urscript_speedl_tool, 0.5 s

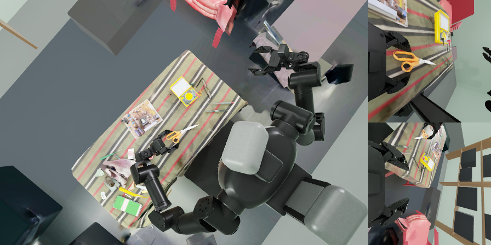R 344 1180 442, -77 58 25, 30 -2 96, 92. L -49 1382 47, 67 60 43, 54 -1 -84, 71. Camera 1392, 0 100 10, 100 0 0

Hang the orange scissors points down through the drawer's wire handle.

speedl(in_tool([0.000, 0.000, 0.000, 0.00, 0.00, 0.00]), a=5) # right
rq_move(0) # right
speedl(in_tool([0.150, 0.082, -0.032, 0.04, -0.09, 0.41]), a=5) # left
rq_move(117) # left
